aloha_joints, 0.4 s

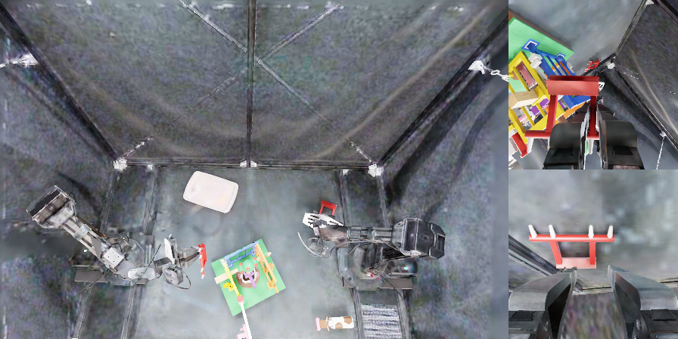R joints -17 -11 57 -47 52 -58, 188 -310 60, 55 -18 -82, 31 95 0, 31. L joints -35 -31 59 80 56 -68, -4 159 217, 40 -83 -39, 80 10 60, 7. Camera -197 -1 1249, 44 -2 -90, 2 -100 3
[-0.619, -0.548, 1.026, 1.403, 0.975, -1.183, 0.11, -0.301, -0.185, 0.998, -0.814, 0.915, -1.009, 0.47]

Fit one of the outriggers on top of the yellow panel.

[-0.732, -0.413, 0.951, 1.619, 1.128, -1.627, 0.00, -0.301, -0.185, 0.998, -0.814, 0.915, -1.009, 0.47]
